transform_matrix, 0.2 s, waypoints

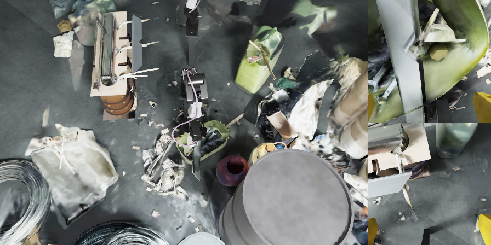R 279 -274 718, 50 0 -87, -1 -100 -1, 94. L -49 470 226, 2 0 -100, 100 -2 2, 94. Camera -50 1163 1759, 3 -45 -89, -100 -7 0
right matrix: 0.867 -0.015 0.497 0.279 -0.019 -1.000 0.003 -0.274 0.497 -0.012 -0.868 0.718; gripper: 0.094
left matrix: 0.024 1.000 0.016 -0.049 1.000 -0.024 0.002 0.470 0.002 0.016 -1.000 0.226; gripper: 0.094

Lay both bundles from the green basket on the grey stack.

left matrix: -0.022 1.000 0.006 -0.063 1.000 0.022 0.001 0.455 0.001 0.006 -1.000 0.213
